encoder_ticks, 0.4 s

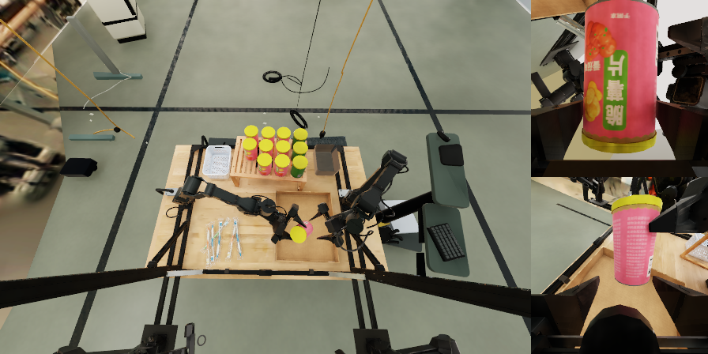R joints 51 54 38 -24 28 10, -170 -219 183, -22 79 -57, 91 38 18, 79. L joints -13 124 88 27 16 37, -192 -143 218, -49 -86 -15, 68 -48 56, 69. Camera -287 -8 1014, 40 2 -91, 1 -100 -1
2627,2661,2475,1774,2370,2166,79,1901,3461,3044,2361,2234,2466,69

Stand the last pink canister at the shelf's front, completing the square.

2641,2646,2481,1748,2379,2180,80,1891,3431,3015,2367,2184,2433,59
